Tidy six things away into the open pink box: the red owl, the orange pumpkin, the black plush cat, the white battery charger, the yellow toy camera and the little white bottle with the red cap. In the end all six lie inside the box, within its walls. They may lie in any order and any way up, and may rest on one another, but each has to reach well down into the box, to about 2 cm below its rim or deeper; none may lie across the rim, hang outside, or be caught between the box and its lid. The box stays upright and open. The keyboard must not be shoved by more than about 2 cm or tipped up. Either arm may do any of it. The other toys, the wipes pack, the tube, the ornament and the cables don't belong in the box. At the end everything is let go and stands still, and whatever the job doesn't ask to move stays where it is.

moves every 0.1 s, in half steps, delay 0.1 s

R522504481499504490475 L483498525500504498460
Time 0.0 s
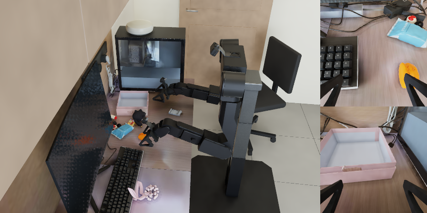C534 R491784706408537512512498599099e612781701 L476785594423563513516500599099e583781566

R541504464497510480475 L465492551499508496460
R554496440493510481487 L451490569499510496460
R555496430489508481500 L450486576500510498474
R552494440491508481500 L455494569499510496490
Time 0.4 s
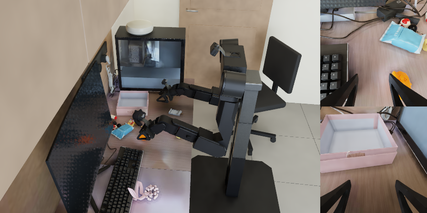C534 R499786701416551518519497598073e614782695 L470784601425564515520500598045e576781570

R551494447493510481500e519500463 L457500569499510494500
R553496442491510481500e518498469 L455496569497510494500
R552496440491506481500 L455494571497512494500
R553498442489508481500 L455494571497512494500
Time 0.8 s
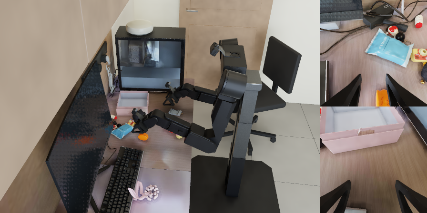C534 R510788691428565522526497596073e618782687 L462783614428567519525500597039e564779576

R553498442487510482500 L455496569497510494500
R553498444487512482500e511496476 L457496569499510494500e432474521
R530494466493506491500e500500512 L457496570497510494500e432470517
R502490484 L457496569495512495500
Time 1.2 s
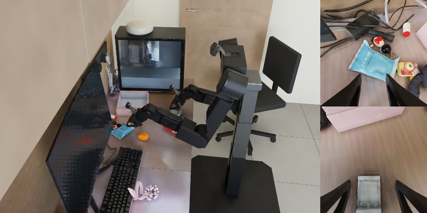C534 R520789680440577521534500594073e621781679 L453782626432569523531499595039e553776582

R499494508 L456496565497510494500
R499494506e490502530 L459496570499510494500
R499494506e489502536 L458494574497512494500
R496494501 L459494570497512492500e431452524
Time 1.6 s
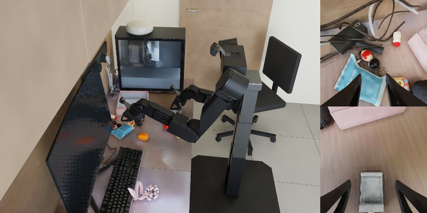C534 R522789681440577522534499594073e621781682 L445781638435572526536499593039e541770587

R493492495 L459494568497510492500e430448520
R495494497 L456496561494510497500
R497498496e487502524 L462500558495510495500
Re488502528 L480504547497508494500
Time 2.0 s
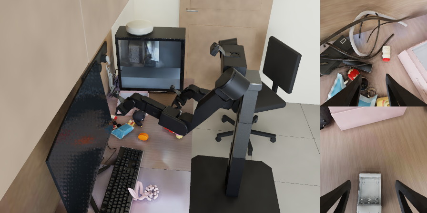C534 R521788681440577522533499594073e620781685 L436779649439574529542500591039e529761592

L483504541497506494500
R503504506 L482504533497506494500e463462509
R505506503 L481500535497506496500e461458507
R505506503 L479494523494506501500
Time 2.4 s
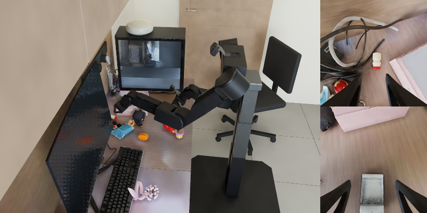C534 R521788680439576522533500594073e619781688 L432780658442576531546499589039e523754596

R502504502 L486500518
Re493500519 L492504517
Re493500519 L495500525
L493494525498504498500e477470507
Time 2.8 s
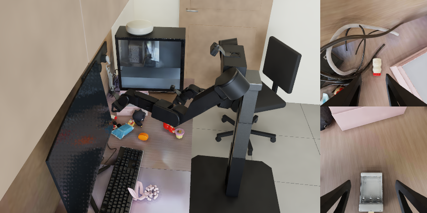C534 R521788681439577522533499594073e619781689 L430781660443576530546499589039e519750597

L491492521e474466504
L485492510494504503500
L492498503
hold
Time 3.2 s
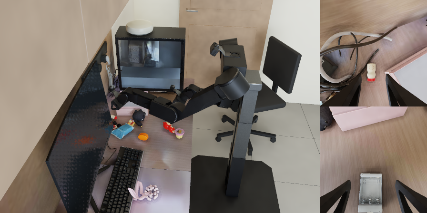C534 R521788681439576522533499594073e618781690 L429780663444576532548499588039e516746599

hold
hold
hold
hold
L498496502
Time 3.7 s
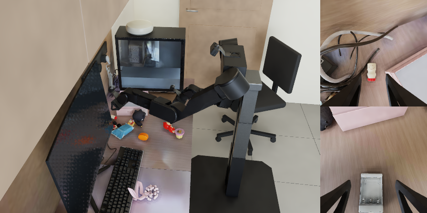C534 R521788680439576522533499594073e618781690 L429781663444577531548499588039e516746599

L496494503
L498496500
hold
hold
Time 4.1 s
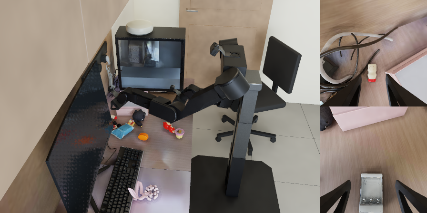C534 R521788680439576522533500594073e618781690 L428780663444577531548499588039e516745599

hold
R500514498
R501528496500502500500
R505546495
R507554493
R513552494499502494500
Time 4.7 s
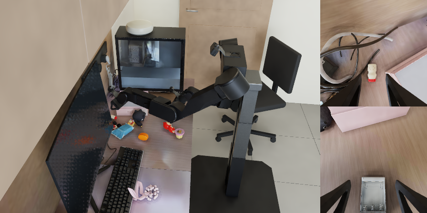C534 R519792680437575522534501594073e618781690 L428780663444577531548499588039e516745599

R518548496499502494500e512496513
R514530496499500494494e508498513
R510516501503496495494
R507504505
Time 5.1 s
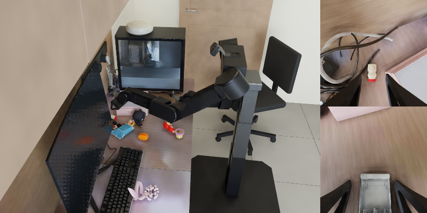C534 R520798679439576522534501594069e619781692 L428780663444577531548499588039e516745599

R506504503
R506504503
R506504503
R506504503502502498493
R506504503502500498493
R506504501
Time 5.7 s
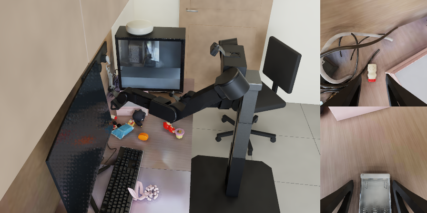C534 R520799679439576522534500594062e619781692 L428780663444577531548499588039e516745599

R504502501
hold
hold
R500498502500500502460
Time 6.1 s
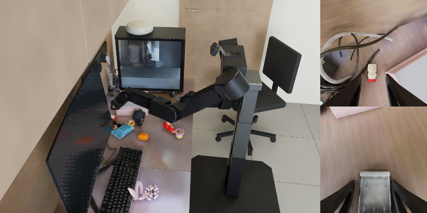C534 R521799679439577522534500594060e620781692 L428780663444577531548499588039e516745599

R500500500500500502460
R502500500500500500460
R502500500500500498460
R500500500500502500460
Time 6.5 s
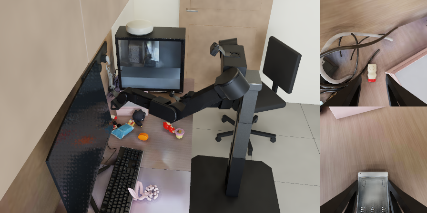C534 R521799679439576522534500594047e620781692 L428780663444577531548499588039e516745599

R498484500
R498472498
R478432503496500503490
R457394508497498505490
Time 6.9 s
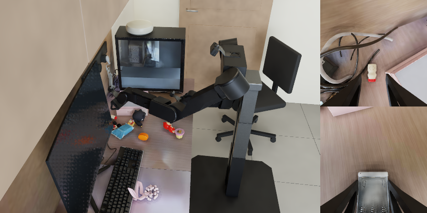C534 R523798680443579522534498594047e619781692 L428780663444577531548499588039e516745599

R449404509498500512490
R463442509498502516490
R494486501
R501498496
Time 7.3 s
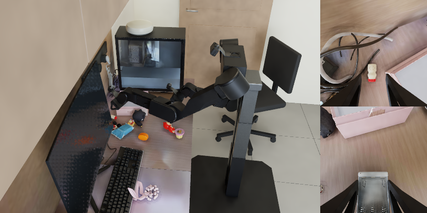C534 R516786681440577522533499594047e611782693 L428780663444577531548499588039e516745599

R499496496
R497494496
R498494498
R498494498
R498496498
R498496498
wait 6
R473494510500500498490 L498514498496498501500
R446488520499500496490 L497526496492496503500
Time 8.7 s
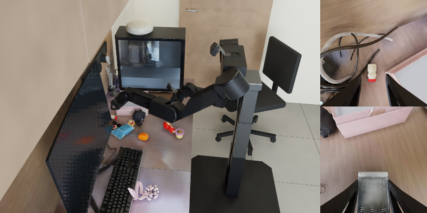C534 R517786681440578521533500594047e609782693 L428780663444576531548499588039e516745599

R423480527500498500490 L501540492490494503500
R423484527500498498490 L504548497492494501500
R431494530501498494490e429494512 L505552503494496501500
R430494532503500494490e429492512 L508562501494498497500
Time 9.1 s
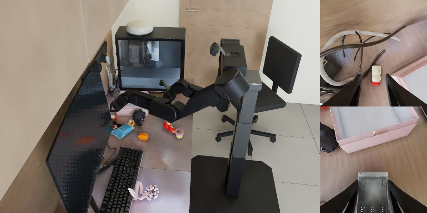C534 R504781684441578518531501595047e596782695 L426784662439575527545504589039e516745600

R430494534501502494490 L508558497494498497500e495490507
R425494526499498494490 L505550495e493488505
R428494532 L503544492494502499500
R428498534501498494490 L499532490
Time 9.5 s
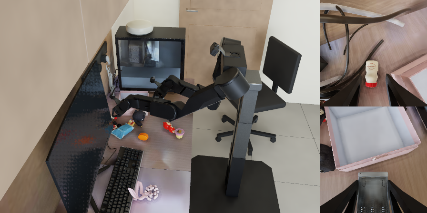C534 R490778689442580517531502595047e583780697 L428795663440576525544505590039e516744602

R430506536501498494490 L499524494
R429508544505500493490 L498518500
R431514544503500492490 L499508504
R429516542503500492490 L501504504
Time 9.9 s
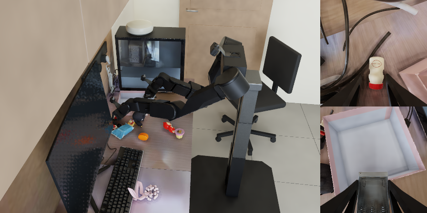C534 R476778692444581515528502596047e571776700 L428800661440576524544507590039e516744603

R432518546503502492490 L502504502
R435530543503500492490 L502502502500498498461
R437538543503500492490 L502504502500498498461
R442544544501502490490 L501502504500500498476e492488501
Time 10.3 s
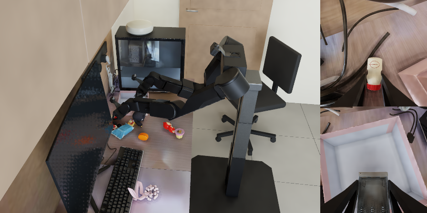C534 R463780697445582514526502596047e560771702 L428800662440576524544507589022e515743603

R449554541501502492490 L502504500500500498480e492488499
R457562540503502492490 L497502490494500503480
R480568531503502490490 L499472496498500500480
R493560525501502492490 L498440498
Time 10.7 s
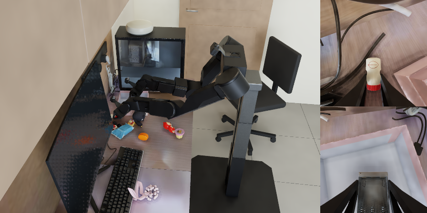C534 R452789701447584513526501597047e554767703 L429800663442578524544506589020e514742603

R498538518 L490434501505500505490
R502528518 L493430505505502507490
R502524516 L501430506
R502526514 L499416506503502506490
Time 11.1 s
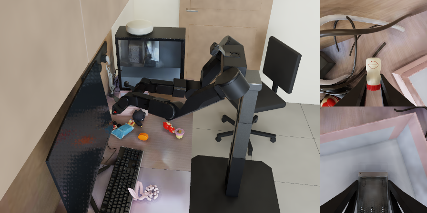C534 R451795702448584513526501597047e553766703 L428788662442578523544506590020e514742600

R504526514 L499434508503502506490
R506518511 L510440527505510503490
R506512511 L523442537504518501490e486484484
R504510512 L522440539505518503490e486480484
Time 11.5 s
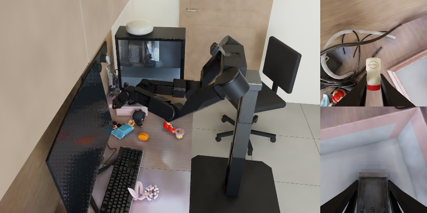C534 R451797702448584514526500597047e553766703 L430779664443578525546505589020e513742598

R504510512502502498516 L507454519501510506490
R504510512502502498516 L502476512503504504490
R503508510502502498514 L505494505
R503506510 L505498505
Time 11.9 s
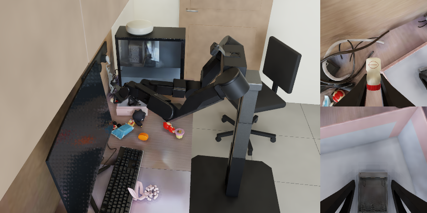C534 R451797702448585514526500597060e553766703 L431773667443577529550505586020e512740597

R503504508 L505498505
R501502508 L505498503
R501500504 L503494504
L500494500
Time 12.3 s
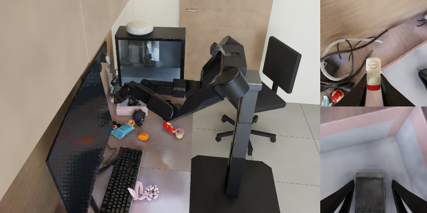C534 R452798703449585514526500596061e553766704 L432773668443577529551505586020e512740597

L500496502
R502480500
R504460497
R517440490501492510500
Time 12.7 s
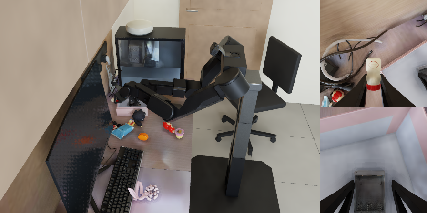C534 R453798703451586514527500596061e554767704 L432773668443577530552505585020e512740596

R532432483504486518500
R549440477504484518500
R541472478501488510500
R539470474502488512509 Le493490493
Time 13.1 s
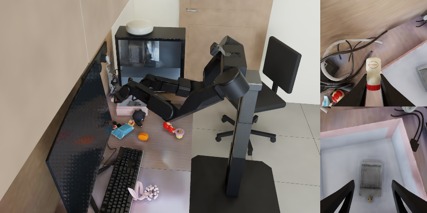C534 R459787702444582512520500598061e560770706 L432772668443577530552505585020e512740596

R550464469502484516509 Le493488493
R564466463502480518505e569524521 L497498496
R570474464500480516500e572522522
R566466465500480518500 L502502502
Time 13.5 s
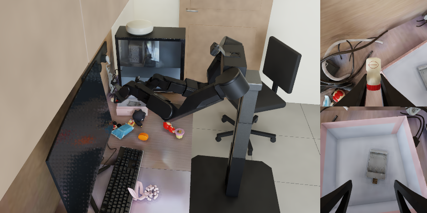C534 R468782696436577506510500599069e571774709 L432772668443577529552505585020e511739595

R564460463501480520500 L502504502
R567466460500480518500
R569472462498480518500 L502504502
R564474465498480516500
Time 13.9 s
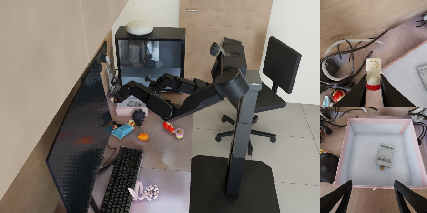C534 R482776690426567497495500600069e584777712 L432772668443577530552505585020e511738595

R545482476499488510500 Le493488493
R535482479499490510500 Le491488493
R533482475497488508500 L495496493
R539488478497488506500 L496494499
